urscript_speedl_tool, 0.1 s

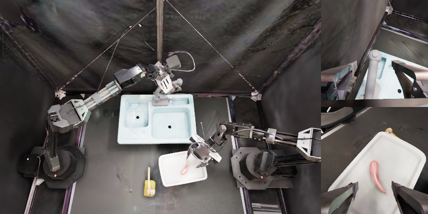R 154 895 172, -50 73 -47, -70 -2 71, 51. L 81 777 511, 64 73 24, 37 -1 -93, 68. Camera 1055, 1 90 44, 100 -1 0

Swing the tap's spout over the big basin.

speedl(in_tool([-0.017, 0.000, 0.026, 0.17, -0.15, -0.06]), a=5) # right
rq_move(67) # right
speedl(in_tool([0.000, -0.003, 0.005, -0.01, -0.04, 0.00]), a=5) # left
rq_move(2) # left
